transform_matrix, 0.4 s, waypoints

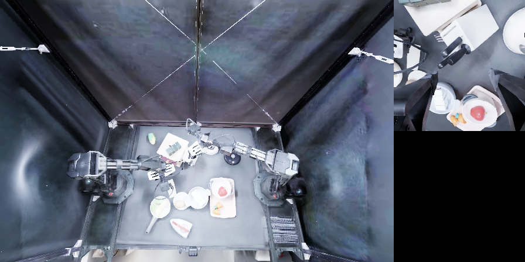R 152 -10 226, 6 26 -96, 58 -80 -18, 67. L 63 184 41, -4 -2 -100, 36 -93 0, 50. Camera -167 10 1132, 44 -2 -90, 1 -100 3
right matrix: 0.814 0.577 0.064 0.152 0.545 -0.798 0.259 -0.010 0.200 -0.176 -0.964 0.226; gripper: 0.067
left matrix: 0.932 0.360 -0.043 0.063 0.359 -0.933 -0.018 0.184 -0.047 0.001 -0.999 0.041; gripper: 0.050

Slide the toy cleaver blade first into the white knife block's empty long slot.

right matrix: 0.813 0.578 0.070 0.151 0.540 -0.793 0.281 -0.009 0.218 -0.191 -0.957 0.235
left matrix: 0.933 0.358 -0.043 0.062 0.358 -0.934 -0.019 0.184 -0.047 0.002 -0.999 0.022
